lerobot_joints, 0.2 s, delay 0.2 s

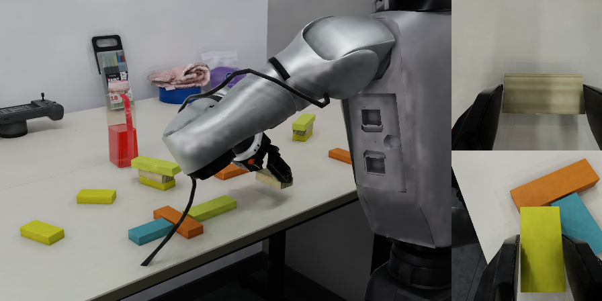R joints -5 -94 44 12 55 -29 50, 193 -256 39, 28 65 -71, 91 -41 -1, 29. L joints -40 56 -45 -25 -28 38 -43, 216 31 42, 1 -70 -71, -100 -3 1, 59. Camera -393 630 386, 73 -60 -34, -63 -77 0
{"right_j1.pos": -5.0, "right_j2.pos": -94.0, "right_j3.pos": 44.0, "right_j4.pos": 11.9, "right_j5.pos": 54.8, "right_j6.pos": -29.4, "right_j7.pos": 50.2, "right_grip.pos": 35, "left_j1.pos": -39.7, "left_j2.pos": 55.6, "left_j3.pos": -45.0, "left_j4.pos": -25.2, "left_j5.pos": -27.6, "left_j6.pos": 37.6, "left_j7.pos": -42.6, "left_grip.pos": 72}

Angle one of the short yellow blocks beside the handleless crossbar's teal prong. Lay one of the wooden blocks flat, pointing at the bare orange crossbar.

{"right_j1.pos": -5.9, "right_j2.pos": -92.3, "right_j3.pos": 44.2, "right_j4.pos": 13.4, "right_j5.pos": 53.2, "right_j6.pos": -29.2, "right_j7.pos": 50.7, "right_grip.pos": 0, "left_j1.pos": -38.5, "left_j2.pos": 53.7, "left_j3.pos": -45.9, "left_j4.pos": -30.2, "left_j5.pos": -27.7, "left_j6.pos": 42.4, "left_j7.pos": -38.5, "left_grip.pos": 23}
